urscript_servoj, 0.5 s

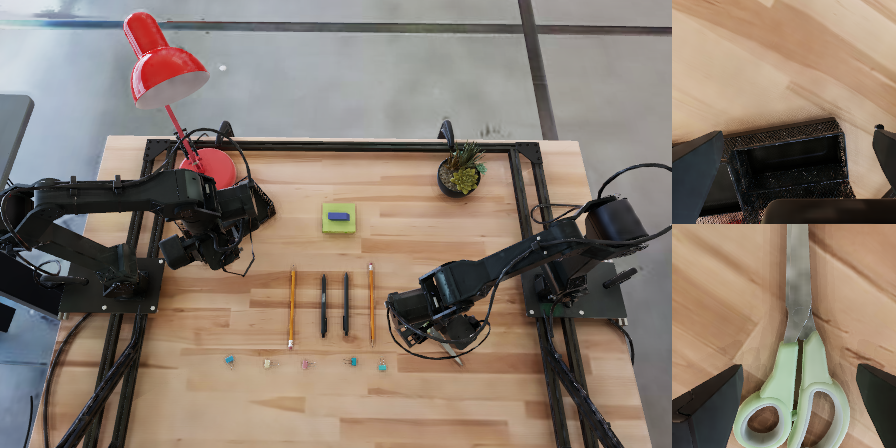R joints 15 97 57 -50 0 -111, -72 -187 35, 0 -1 -100, -59 81 0, 60. L joints 15 76 55 -68 0 75, 57 255 112, 1 -1 -100, -49 87 -1, 79. Camera -304 7 1029, 41 0 -91, 1 -100 0
servoj([0.2657, 1.7008, 0.9980, -0.8673, -0.0008, -1.9366]) # right
rq_move(63) # right
servoj([0.2665, 1.3341, 0.9685, -1.1912, -0.0043, 1.3156]) # left
rq_move(4) # left

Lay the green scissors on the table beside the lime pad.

servoj([0.2840, 1.7261, 0.9606, -0.8053, -0.0011, -1.8989]) # right
rq_move(78) # right
rq_move(0) # left
